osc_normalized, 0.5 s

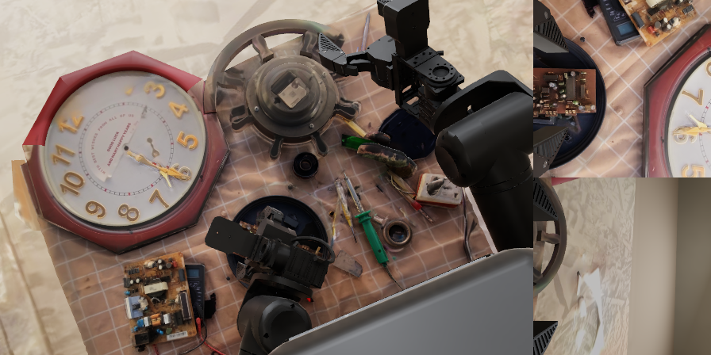R 496 -244 263, 84 11 -54, 15 -99 2, 108. L 218 43 74, 17 17 -97, 70 -71 0, 86. Camera 166 37 992, 17 -7 -98, -38 -92 0

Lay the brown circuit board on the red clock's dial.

[0.000, 0.000, 0.000, 0.000, 0.000, 0.000, -1.00, 0.017, 0.002, -0.188, 0.001, -0.010, -0.004, -0.57]
